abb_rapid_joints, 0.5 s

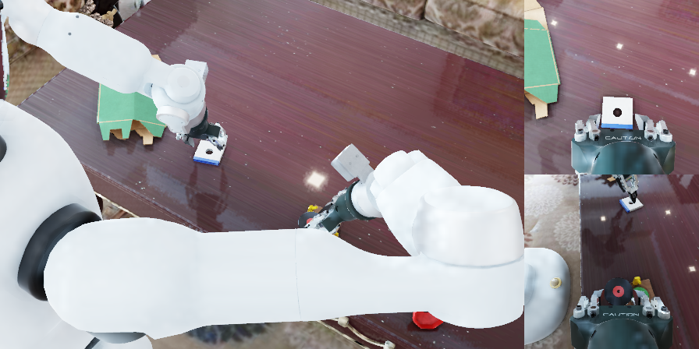R joints 46 33 -110 93 54 -3 -39, 445 -213 94, 8 52 -85, 99 -14 1, 51. L joints -23 -62 83 -92 -150 -10 -66, 527 108 39, 35 13 -93, 36 -93 1, 63. Camera -165 -493 1064, 52 34 -78, 54 -84 0
T_ROB_R: MoveAbsJ [45.6,32.6,-110.5,92.8,54.4,-2.7,-38.8], vmax, fine, tool0;
T_ROB_R: g_MoveTo 51.3;
T_ROB_L: MoveAbsJ [-23.3,-62.2,82.9,-92.4,-149.7,-10.1,-65.8], vmax, fine, tool0;
T_ROB_L: g_MoveTo 63.1;

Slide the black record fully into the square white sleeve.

T_ROB_R: MoveAbsJ [38.0,35.6,-102.8,101.9,66.6,-16.2,-18.0], vmax, fine, tool0;
T_ROB_R: g_MoveTo 44.4;
T_ROB_L: MoveAbsJ [-20.4,-62.2,73.1,-80.5,-159.1,-0.5,-69.2], vmax, fine, tool0;
T_ROB_L: g_MoveTo 38.6;
